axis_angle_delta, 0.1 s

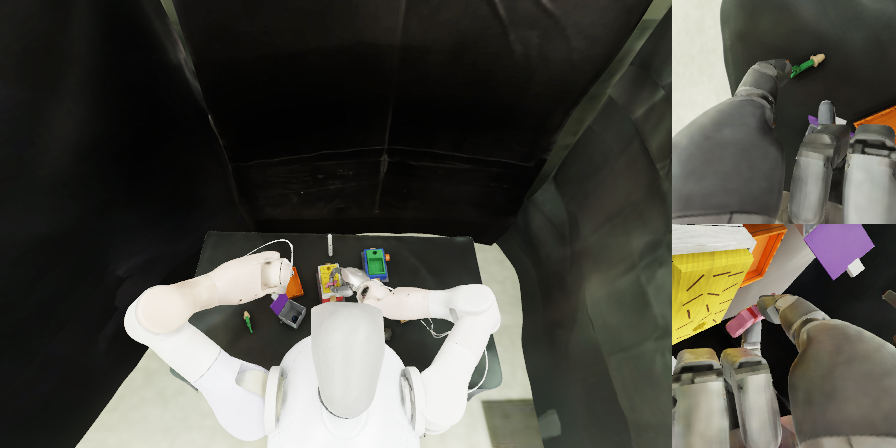R 430 39 138, 6 70 -71, -99 10 1, 7, tips -39 -89 194, -39 -102 193, -22 -78 97, -3 -80 91, 16 -85 80. L 356 277 245, 7 77 -63, 49 -58 -65, 44, tips -48 71 197, -46 125 198, -25 78 97, -3 80 93, 15 86 83. Camera -113 10 1352, 56 0 -83, 0 -100 -1

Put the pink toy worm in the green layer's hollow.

right position: 0.0 0.1 0.2; rotation: 0.47 -0.83 0.30 0.5; gripper: 0.0; thumb: 0.0 0.0 0.0
left position: 0.0 0.0 0.0; rotation: -0.16 -0.96 0.23 0.1; gripper: 4.6; thumb: 0.0 0.0 0.0; index: 0.0 0.0 0.0
